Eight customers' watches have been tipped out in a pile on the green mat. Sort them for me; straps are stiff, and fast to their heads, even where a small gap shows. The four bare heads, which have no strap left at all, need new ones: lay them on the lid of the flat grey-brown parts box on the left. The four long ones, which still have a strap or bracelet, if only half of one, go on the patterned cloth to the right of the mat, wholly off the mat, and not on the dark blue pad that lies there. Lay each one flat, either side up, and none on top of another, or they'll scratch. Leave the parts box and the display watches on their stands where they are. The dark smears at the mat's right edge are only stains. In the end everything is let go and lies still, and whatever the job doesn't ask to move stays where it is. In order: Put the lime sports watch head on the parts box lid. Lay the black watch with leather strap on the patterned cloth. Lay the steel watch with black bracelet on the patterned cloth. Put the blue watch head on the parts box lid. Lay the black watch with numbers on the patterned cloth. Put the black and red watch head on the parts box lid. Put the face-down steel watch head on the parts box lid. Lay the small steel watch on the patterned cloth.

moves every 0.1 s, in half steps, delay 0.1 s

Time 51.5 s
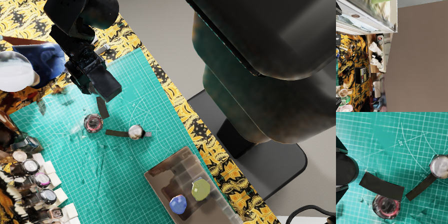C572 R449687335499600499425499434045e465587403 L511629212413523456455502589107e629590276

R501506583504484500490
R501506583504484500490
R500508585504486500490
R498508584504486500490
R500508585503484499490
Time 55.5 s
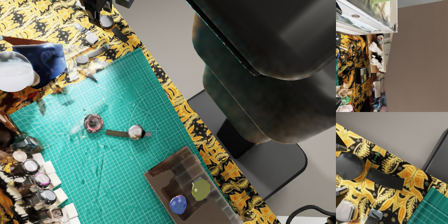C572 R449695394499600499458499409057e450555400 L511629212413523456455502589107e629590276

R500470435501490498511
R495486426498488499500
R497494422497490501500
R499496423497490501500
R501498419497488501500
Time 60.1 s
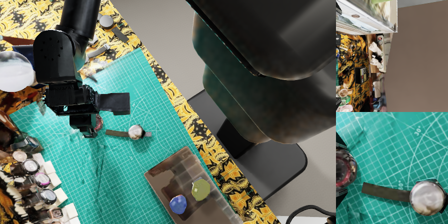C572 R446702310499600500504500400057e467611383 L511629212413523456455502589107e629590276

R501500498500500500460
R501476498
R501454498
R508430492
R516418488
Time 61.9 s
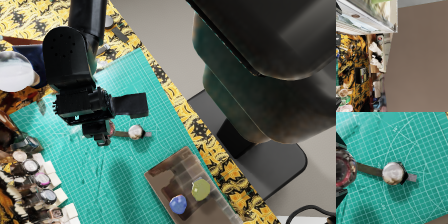C572 R459688300499600501516501401057e468613381 L511629212413523456455502589107e629590276

R561498446498480499490
R558498447498482499490
R559498445498482499490
R557500449498480499490
R558498447498480499490
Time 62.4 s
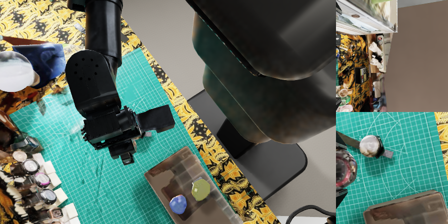C572 R473688287499600500532500405057e471619371 L511629212413523456455502589107e629590276

R557500451500482500490
R558500447498482499490
R557500449498480499490
R551500453500482500490
R534500467500488500490
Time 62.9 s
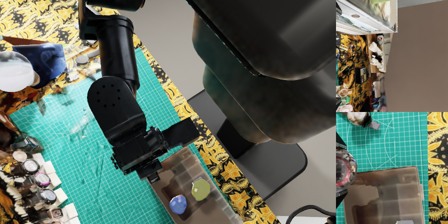C572 R487688276500600500547500412057e474624359 L511629212413523456455502589107e629590276

R527508475499492502490e495502472
R522516479499494502490e494500473
R522516479500494500490
R517512481
R513508486498496499490
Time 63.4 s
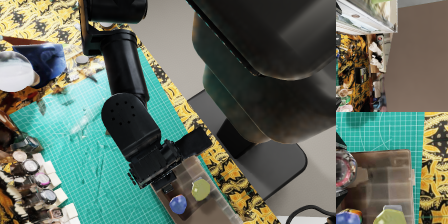C572 R494690270499600500552500415057e474626353 L511629212413523456455502589107e629590276

R508510492
R502514496
R503516497
R503516497
R503516497e489496491
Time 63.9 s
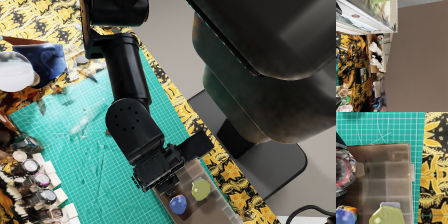C572 R495693269500600499553499415057e475626351 L511629212413523456455502589107e629590276

R503512497e487496490
R498504499501500503514
R497502501501500503512
R498502499500498500510
hold
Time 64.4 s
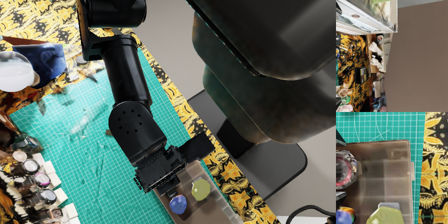C572 R496695269499600499553500415066e473625350 L511629212413523456455502589107e629590276

hold
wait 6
R497478507
R494454515
R478458534499510502493
R470474553499518502493
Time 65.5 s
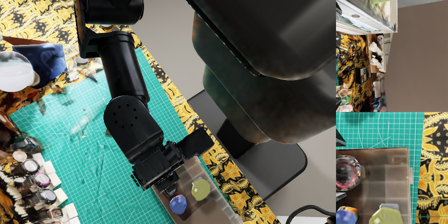C572 R494690271500600499553499415067e472624353 L511629212413523456455502589107e629590276

R467484564502520501495
R467488564500520500500e483474569
R467494566501522498500e482470571
R466498568502520501500
R469498561502520501500
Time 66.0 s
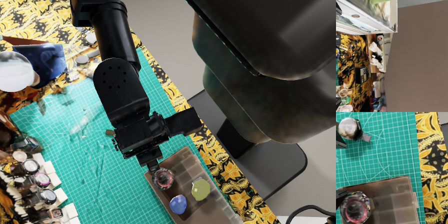C572 R486686286499600499537500407062e469619369 L511629212413523456455502589107e629590276

R474496554500518500500
R479496543500514500500
R484498537500510500500
R488498527500508500500
R491498520500506500500
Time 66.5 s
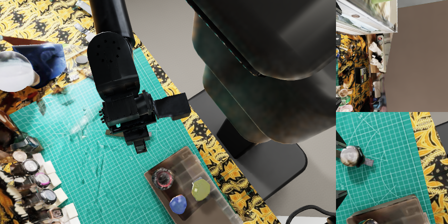C572 R480686297499600500525500403062e468613380 L511629212413523456455502589107e629590276

R494498515500506500500
R494498515500506500500
R494496513501506498500
R493496512
R493498512500504500500
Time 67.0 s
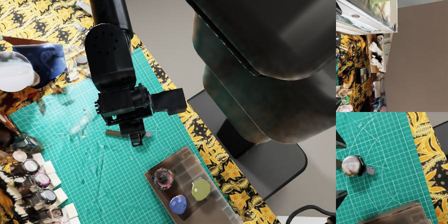C572 R478686301499600500520500402062e468611383 L511629212413523456455502589107e629590276

R493498512499504502500
R497498507
hold
hold
hold
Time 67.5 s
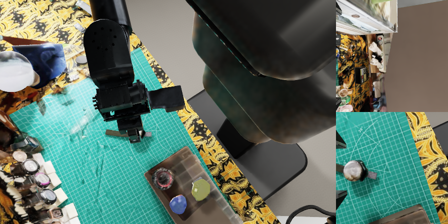C572 R477686302499600500519500402062e468610385 L511629212413523456455502589107e629590276

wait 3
R498530499
R497560497499502497500
R500560500
R500548500
R499544497
R500534500
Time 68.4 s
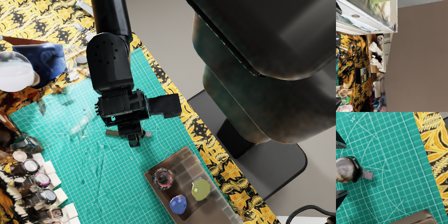C572 R476697302500600499517499402062e469612383 L511629212413523456455502589107e629590276

R502518501
R503508499500498500460
R503504499500498500460
R501502498500500500460
R500502500500500500460
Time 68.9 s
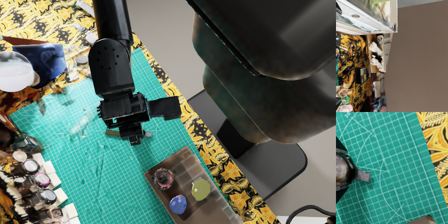C572 R476700302500600499518499402043e470613382 L511629212413523456455502589107e629590276

R500502500500500500460
R500502500500500500460
R502482501
R502464501
R509442489
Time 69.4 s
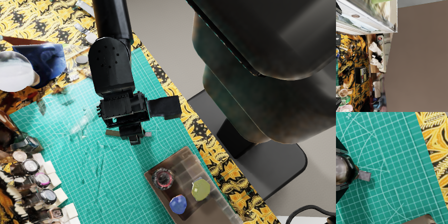C572 R476698302500600499518499402043e469613382 L511629212413523456455502589107e629590276

R515430480
R514454484
R505484493
hold
hold
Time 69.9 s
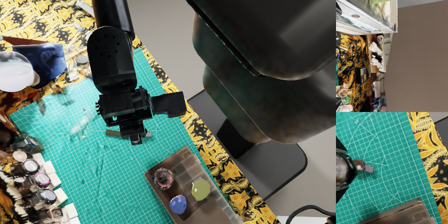C572 R478688300500600499518499402043e469612382 L511629212413523456455502589107e629590276

R525500483500490500490
R550498465500482500490
R558500458501480498490
R555500459501480498490
R557500455500478500490
R560500454500478500490
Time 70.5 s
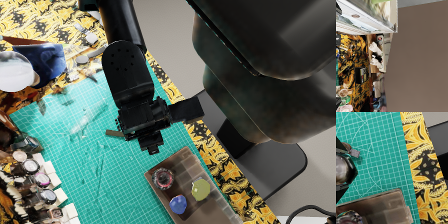C572 R489688292500600500532500405043e472618375 L511629212413523456455502589107e629590276

R560500454500478500490
R559500456500478500490
R555500459500480500490
R536500472500488500490
R527508479500492500490
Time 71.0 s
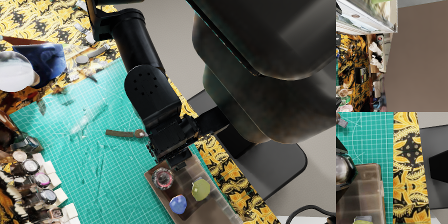C572 R503688282500600500548500412043e476624363 L511629212413523456455502589107e629590276

R523516482500492500490e498506471
R525518483500492500490e497504472
R517514486
R512510488
R508510492
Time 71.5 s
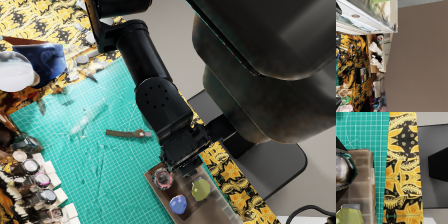C572 R508691279500600500552500415043e477626358 L511629212413523456455502589107e629590276

R504512495
R503516499
R503516499
R503516499e492498492
R503510497e491498492
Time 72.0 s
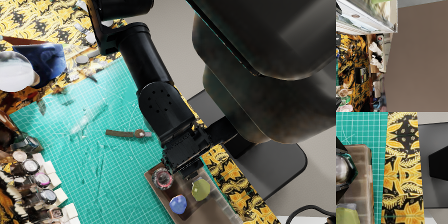C572 R509694278500600500552500415043e477626357 L511629212413523456455502589107e629590276

R499504497500498500514
R499502497500498500512
R500502500500498500510
hold
hold
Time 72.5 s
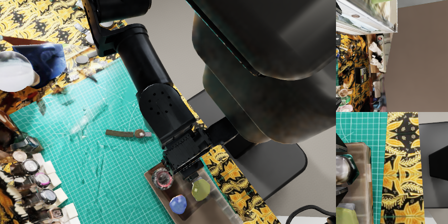C572 R509695278500600500553500415053e476626356 L511629212413523456455502589107e629590276

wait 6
R493478506
R487456510
R465458524499512502488
R449474537499524502488
R445486546500526500492
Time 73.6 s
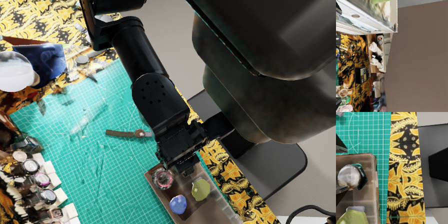C572 R505689281499600500549500413047e474624360 L511629212413523456455502589107e629590276

R448490545500526500500
R447494546500528500500
R448498549500528500500
R449498545500528500500
R467498529500518500500e485478528
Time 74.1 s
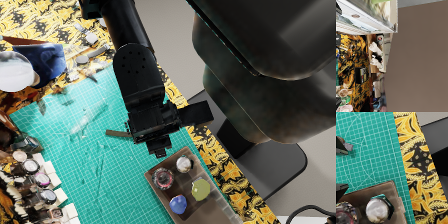C572 R491687292499600499526500403043e470618374 L511629212413523456455502589107e629590276

R473498525500514500500e486480522
R472496523500514500500
R471496522502514501500
R479498519500512500500
R486498511500508500500
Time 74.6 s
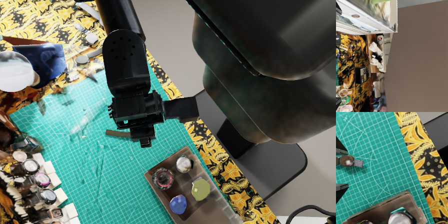C572 R484687298499600500513500401043e468613380 L511629212413523456455502589107e629590276

R491498511500506500500
R490498509500506500500
R489498510500506500500
R487498510500506500500
R489498510500506500500
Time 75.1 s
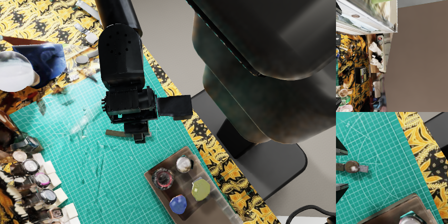C572 R481687301499600500508500400043e468611383 L511629212413523456455502589107e629590276

R490498509500506500500
R496498505
hold
hold
hold
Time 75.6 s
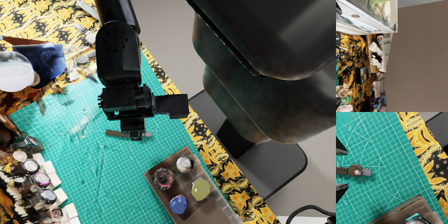C572 R479687302499600500505501400043e467611384 L511629212413523456455502589107e629590276

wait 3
R496528498
R493558497497502501500
R496560500
R501548503
R503546499
R502534501
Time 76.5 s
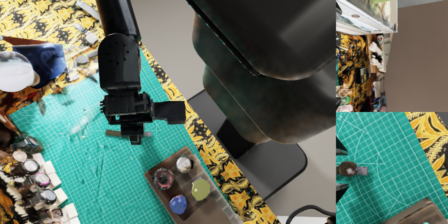C572 R478698301499600499504499400043e469612382 L511629212413523456455502589107e629590276

R500520500
R501508498500498500460
R501504498500498500460
R501502498500500500470
R501500498500500500476
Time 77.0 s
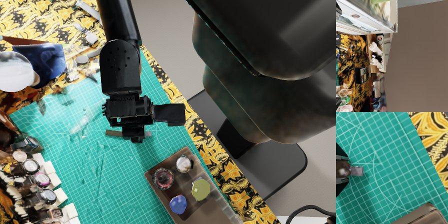C572 R478702302499600499504499400026e469613381 L511629212413523456455502589107e629590276

R500500500500500500476
R500502500500500500476
R500478500
R500456500
R494432508
R490418522
R491448516
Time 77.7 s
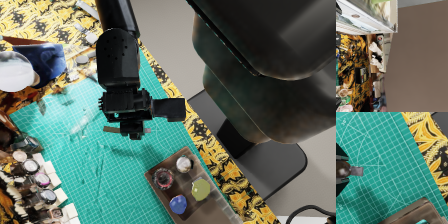C572 R478692303500600499504499400026e468611384 L511629212413523456455502589107e629590276

R496484505
hold
hold
R482500525502508501490
R465500550502516501490
R458500556502516501490
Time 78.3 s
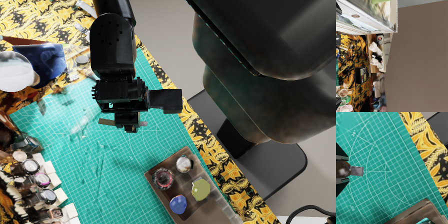C572 R475687307499600499500499400026e466606388 L511629212413523456455502589107e629590276

R459500558502516501490
R456500559500518500490
R456500561502518501490
R455500563502518501490
R456502561502518501490
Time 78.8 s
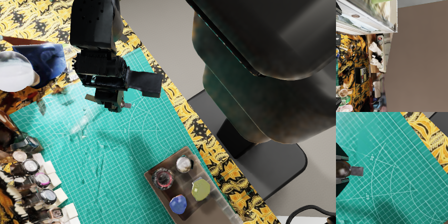C572 R464687321500600499484499401026e463593397 L511629212413523456455502589107e629590276

R453502562502518501490
R453504562502518501490
R451506568503518503490
R452506564504518502490
R454508565504518502490
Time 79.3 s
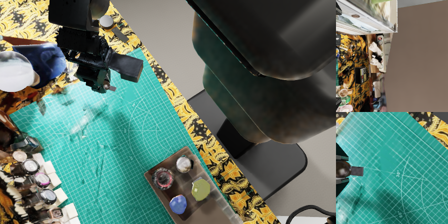C572 R454688335500600499468499405026e459580403 L511629212413523456455502589107e629590276

R450508563501518503490
R454508565502518501490
R452506564504518502490
R450506563504518502490
R451506562502518501490
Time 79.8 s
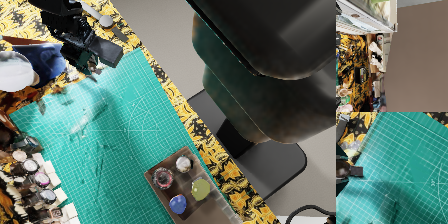C572 R443690350500600499452499412026e456570404 L511629212413523456455502589107e629590276

R450506563502518501490
R450506563502518501490
R450506563502518501490
R451508562504518502490
R451510562503518503490
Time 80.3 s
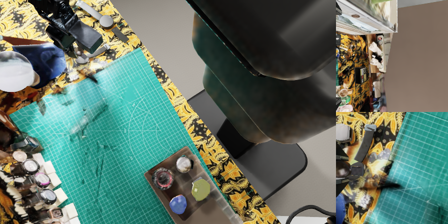C572 R432692364501600500438500422026e455564404 L511629212413523456455502589107e629590276

R456510555501516503490
R470506539502510501490
R478514525500506500490
R483522519
R484524517500504500490
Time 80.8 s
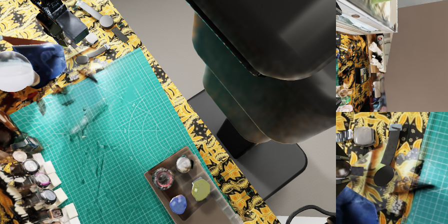C572 R424694375500600501431501428026e455565404 L511629212413523456455502589107e629590276

R485520513
R490514509499502502490
R494514504
R497514501
R498516499
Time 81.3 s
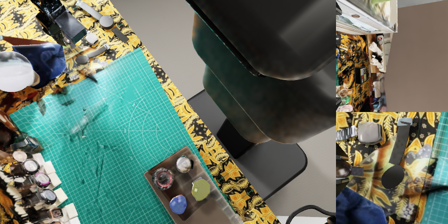C572 R422699377500600501429500429026e456569404 L511629212413523456455502589107e629590276

R498516499
R498516499
R500510500
R500504500500500500514
R498502499500500500512
